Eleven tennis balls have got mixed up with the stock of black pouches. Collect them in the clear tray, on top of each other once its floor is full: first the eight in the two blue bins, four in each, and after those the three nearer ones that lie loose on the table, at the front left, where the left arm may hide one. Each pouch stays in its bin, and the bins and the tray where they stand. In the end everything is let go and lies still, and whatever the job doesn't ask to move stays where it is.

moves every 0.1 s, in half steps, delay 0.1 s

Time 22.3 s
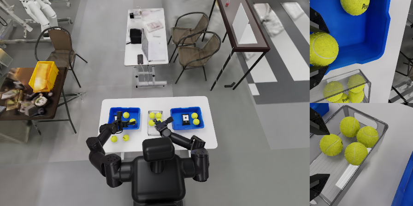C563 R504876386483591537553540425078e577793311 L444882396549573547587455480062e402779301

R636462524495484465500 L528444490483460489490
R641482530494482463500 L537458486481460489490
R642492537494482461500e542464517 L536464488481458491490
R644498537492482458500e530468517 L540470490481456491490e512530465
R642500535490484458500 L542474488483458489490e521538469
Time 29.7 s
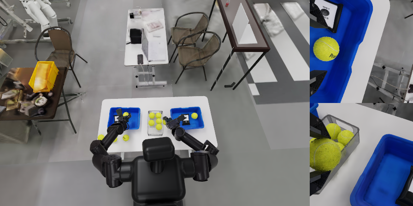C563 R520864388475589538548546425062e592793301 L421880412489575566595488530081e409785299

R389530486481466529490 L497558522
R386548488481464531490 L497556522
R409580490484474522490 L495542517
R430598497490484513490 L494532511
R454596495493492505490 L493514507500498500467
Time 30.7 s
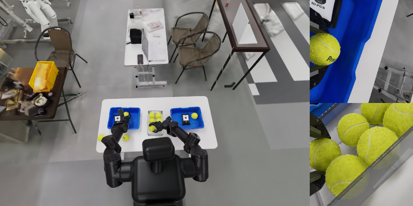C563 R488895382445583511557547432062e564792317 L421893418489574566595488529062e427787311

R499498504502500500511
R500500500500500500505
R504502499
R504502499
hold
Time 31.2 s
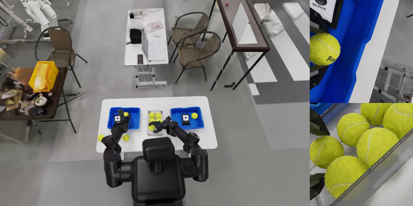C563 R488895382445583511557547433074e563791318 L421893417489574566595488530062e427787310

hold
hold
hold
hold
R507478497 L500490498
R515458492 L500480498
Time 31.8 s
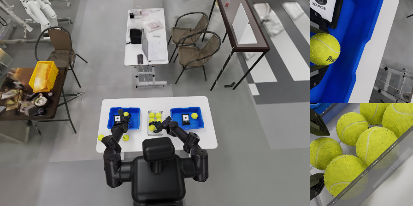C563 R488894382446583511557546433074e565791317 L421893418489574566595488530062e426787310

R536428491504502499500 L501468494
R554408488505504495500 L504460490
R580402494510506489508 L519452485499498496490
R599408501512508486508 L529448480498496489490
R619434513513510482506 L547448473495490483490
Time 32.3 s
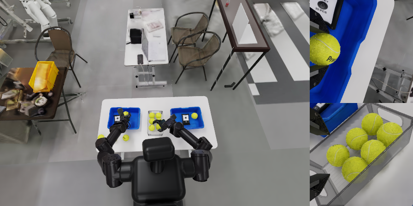C563 R501875380452586516558546432077e585793307 L423883415489575565594486533062e415787303

R628454522515512480500 L552452468491486480490
R637480530516512476500e558482465 L566458468492484474490
R636496534516512476500e545484469 L564464468492482474490
R636508536514514476500 L564470464490480472490
R637512540516514474500 L566472466491478470490
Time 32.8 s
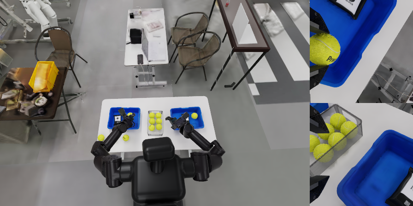C563 R534867387471590532560543432082e602788299 L438873407495582557583471548062e410788296

R635512542516514474500 L568474466491478470490e523528469
R635516540516514474500 L572478465489478470490e529530470
R637514542516514474500 L573482463489478470490
R637516540514514476500 L570480465490480472490
R637516542514512478500e503500492 L566482466492484476490
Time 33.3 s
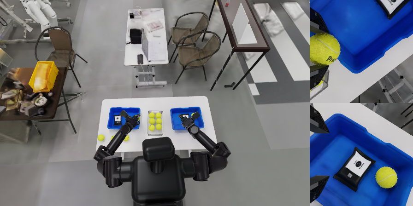C563 R568870398496588548561540431082e609783296 L455867397507587548561458567062e415794290

R639518542511512480500e499502496 L562484469493486481490
R624524538508512485500 L550488476496488485490
R611524540508510485500 L544488479498492489490
R577522536506506489500 L531492483497496493490
R544524529503502494500 L526492490499498496490
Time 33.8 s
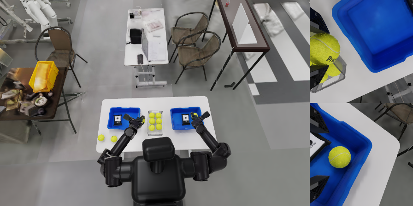C563 R599876408514582555561537430082e608783297 L468864391514588545547454575062e420798285

R516514517 L511496496
R505502509 L504498499
R497498506
R497498504
hold
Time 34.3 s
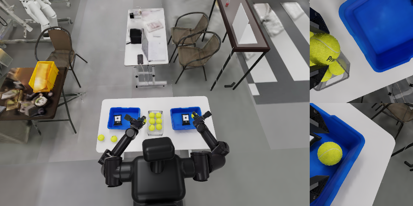C563 R603878411516581556561537429082e605784300 L470863390515588544546454576062e421798285

hold
R499510508502502498500 L520498489498510500490
R498522514505502497500 L540496480494518501490
R495542519505504495500 L562496469488536502490
R496554526507506493500 L574496465486552502490
R491558529505504495500 L570506465483560503490
R492556527 L568518464481564505490
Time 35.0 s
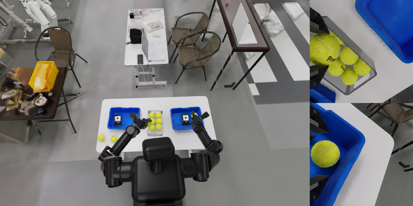C563 R603887415521578559561537430082e596788305 L484864381526592529568461563062e422796291

R496538526 L567540470481564507490
R499526520 L565560472481566505490
R500510512500500500469 L546582479487544504490
R499498504498500500469 L526594490493520505490
R502494502500500500475 L510582489495508503490
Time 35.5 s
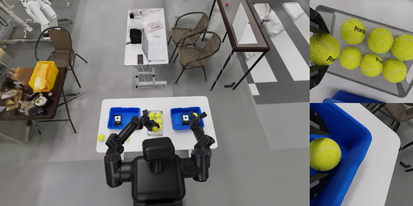C563 R602895419521578559561537430069e583789315 L500879374531595502591470528062e432788311

R502498498500500500490 L503558494
R503502496500500500490 L496526501500500502514
R502500498500502500490 L498506498500500502514
L500498500500500500511
L500500500500500500505
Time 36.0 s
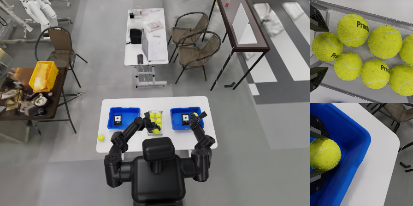C563 R602894420522578559561537430061e584789315 L501888373529596500592472526072e439787315

hold
hold
hold
hold
hold
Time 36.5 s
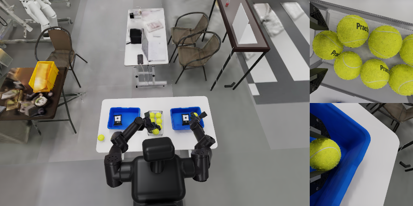C563 R602894420522578559561537429061e585789314 L501888373529596500592472526074e439787314

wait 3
R499478496 L494478499
R495456491 L486456498
R467438479499498504490 L466430495500498498500
R437432464497496508490 L447416490502496498500
R402436456496494515490 L410434482506490499507
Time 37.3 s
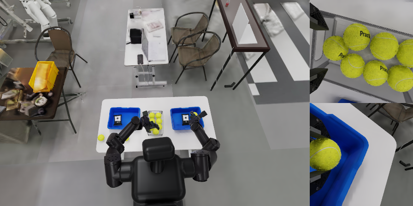C563 R597885417521579558559537428061e594789307 L496878371529596499592472527074e430788310

R388444452493496519490 L387456470508486499507
R378452452490496523490 L368484461508482501508
R376456454490496525490 L368496461510480502505
R377456456492496525490e487520468 L367508459510478502500
R373458456492496525490e478526470 L367516457510478502500
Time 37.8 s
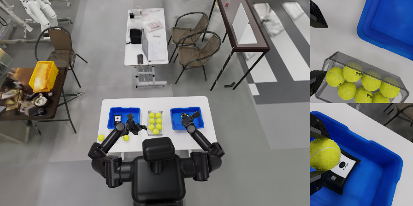C563 R568872405504586551554542427062e600790297 L465870364528595511587470538082e404786290

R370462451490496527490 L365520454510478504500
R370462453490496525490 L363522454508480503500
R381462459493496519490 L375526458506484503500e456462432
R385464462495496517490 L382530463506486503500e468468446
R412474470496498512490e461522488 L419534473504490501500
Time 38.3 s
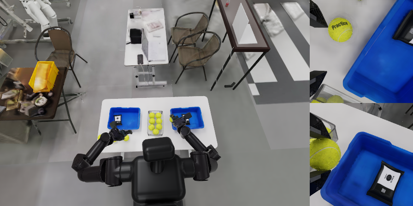C563 R537862394485589544547546424062e594795293 L433875356524594524580467550082e388777272

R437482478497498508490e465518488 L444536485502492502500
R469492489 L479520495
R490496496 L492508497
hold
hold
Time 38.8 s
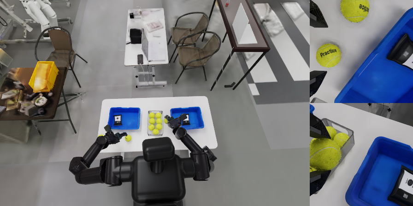C563 R527859390480589542545546424062e588798291 L423880353522594526578467553082e386774268

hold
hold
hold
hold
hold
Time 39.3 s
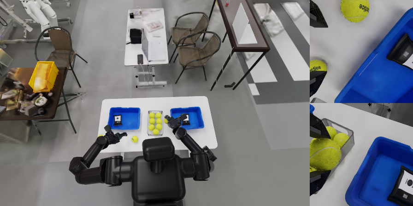C563 R527859390480589542545546424062e588798291 L423880353522594526578466553082e386774268

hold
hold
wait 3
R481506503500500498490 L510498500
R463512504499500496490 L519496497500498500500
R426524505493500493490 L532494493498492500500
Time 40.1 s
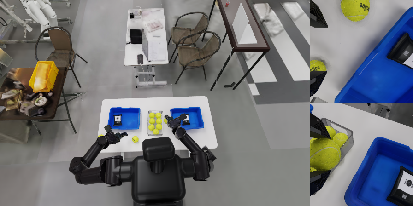C563 R525860390482589542546546424062e585798293 L424880353522594527578466553082e386775267

R407530510489502490490 L538494490498490500500
R391546511488502488490 L554492488500486500500
R388560515486502486490 L561492485500480500500
R409570510491500493490 L570494483498480498500
R432572509e431482540 L565498484498480498500
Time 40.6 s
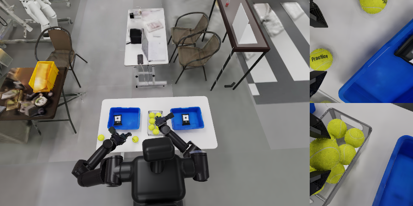C563 R504872392492594534549533419062e563799303 L435878351517594529570467564082e390779263

R471566504e465484529 L556502491498486498500
R489546502 L550508490498490498500
R497518506500500498514 L529512496500492500500
R496506499498500500514 L521516495
R496498501500500500511 L509512497
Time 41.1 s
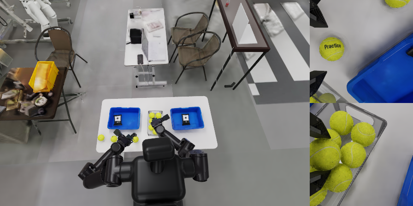C563 R498884392493594533549532419066e554797308 L447879350515594531562467571082e397786260

R498500500500500500505e506494511 L502504498
Re506494511
R501496506
R499498504
hold
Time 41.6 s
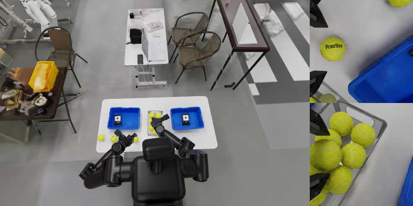C563 R498884393493594533549532419074e554796309 L448880349515594531562467571082e398787260

hold
hold
hold
hold
hold
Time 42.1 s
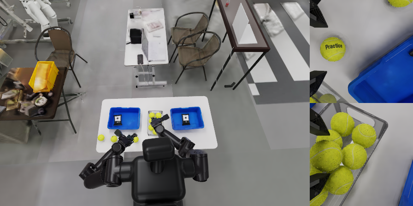C563 R497884393493594533549532419074e556796309 L447880349515594530562467571082e398788260

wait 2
R503480492 L501514504
R508460487 L505526507
R535436485502498502506 L513544510
R565424486503498505506 L516554515
R598422495507500507522 L516560515
R612426497509500509519e630486470 L514558516
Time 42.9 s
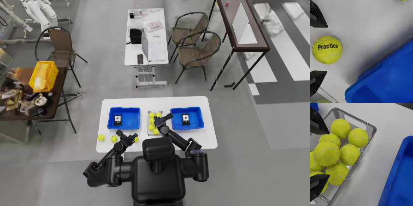C563 R506870390490594534549534420080e569797306 L449890352514594531562467571082e403791263

R622432499509500509516e631476464 L512546512
R625436504511498508508 L509532509
R617442504509498507500 L505514505500500500468
R611448501507500505500 L504500501500500500468
R585462503506500503500 L504496501500500498474
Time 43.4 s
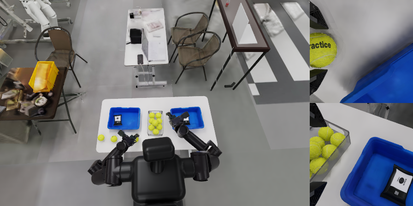C563 R534853391482589541546545423099e598791298 L450898354514594530562468572070e408795267

R561474499 L504498501500500498489
R529488498 L502500498500500500489
R510494500 L500500498500500500489
hold
hold
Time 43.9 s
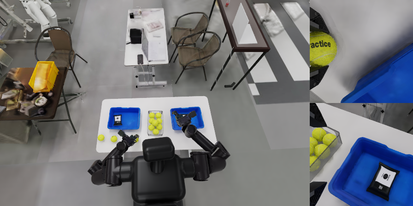C563 R544849392481589542546546424099e607785294 L451898354515594530562467572062e407794267

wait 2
L500480500
L500458500
L510432524502498498490
L521416544504496499490
L537408573509490495490
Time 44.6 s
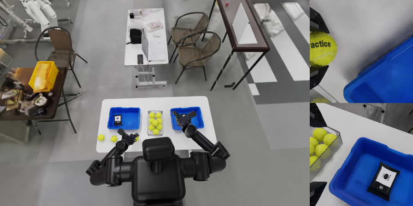C563 R544849391481589542546546424099e607785294 L452888356515594530561467572062e406794267

L547410588511486494490
L555414598513486492490
L556418604513486492490
L552428595511488494490
L545436588511490496490e557516549
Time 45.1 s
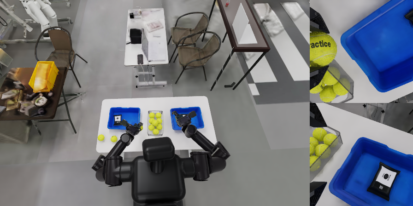C563 R544849391481589542546546424099e607785294 L464867378515590540551458575062e414797275

L534454564507492497490e547512538
L525466545503496496490
L508484524
L502494511
hold
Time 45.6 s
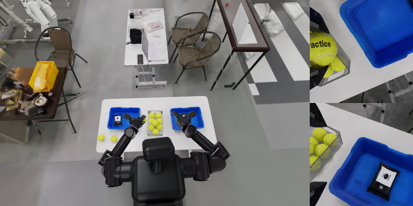C563 R544849391481589542546546424099e607785294 L470858390515588545546454576062e422799284

hold
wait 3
L522498514503510507490
L540496529508522511490
L560496544515540521490
L565502551518554527490
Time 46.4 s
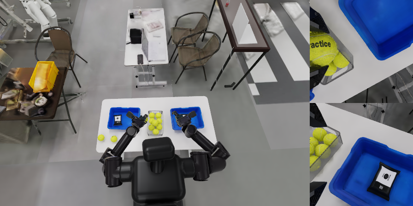C563 R544849391481589542546546424099e607785294 L475858393515587546558454568062e424798289

L571510552521562532490
L565516553523564534490
L562538546521566534490
L557550548523566534490
L543582537516548529490
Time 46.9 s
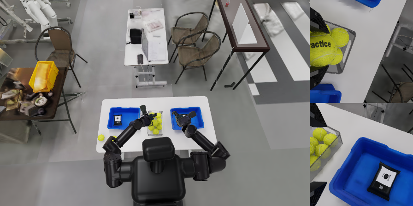C563 R544849391481589542546546424099e607785294 L493864406521582553593467514062e428791306

L536606528509532520490
L516596513502514511490
L499570504
L493534503502498502514
L498510500502500500513
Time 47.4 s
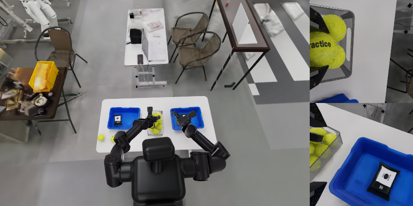C563 R544849391481589542546546424099e607785294 L500884411522581554597478494063e443787315

L500500500500500500511
L498502500500500500505
hold
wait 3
L493480493
L488460486
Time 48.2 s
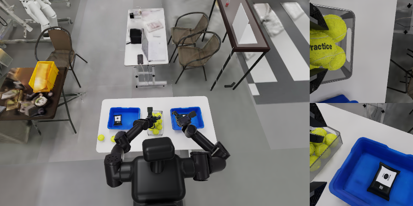C563 R544849391481589542546546424099e607785294 L500884411522581555597478494074e444787315

L471450477
L461452467
L425470452496494497505
L402482438492490497505
L383494431490488496508
